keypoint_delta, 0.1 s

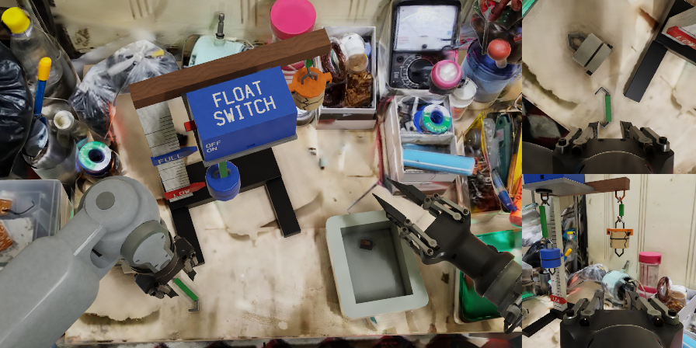R 178 943 336, -72 14 68, 69 0 72, 31. L -121 1087 232, 16 99 -7, 71 -6 70, 30. Camera 1148, 0 93 36, 100 0 0

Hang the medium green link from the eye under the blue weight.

R500500500497500497503500503 L497508507504501493500498484
